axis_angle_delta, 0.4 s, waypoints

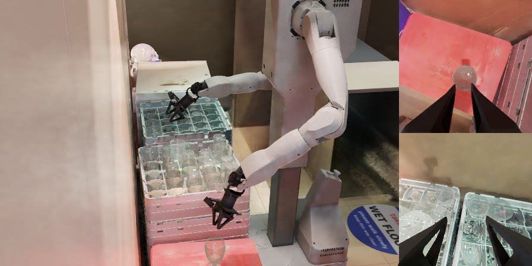R 579 -257 268, 76 5 -65, 14 -99 9, 77. L 481 500 110, 45 19 -87, 28 -96 -6, 30. Base. Camera 853 2130 1381, -16 -88 -45, -98 18 0

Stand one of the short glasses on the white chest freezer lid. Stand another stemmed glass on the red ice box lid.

right position: -1.1 2.1 -0.3; rotation: 0.33 0.28 0.90 5.1; gripper: 6.7
left position: 0.1 -4.9 3.0; rotation: 0.00 0.00 -1.00 6.4; gripper: 3.2
base: 0.0 0.0 0.0
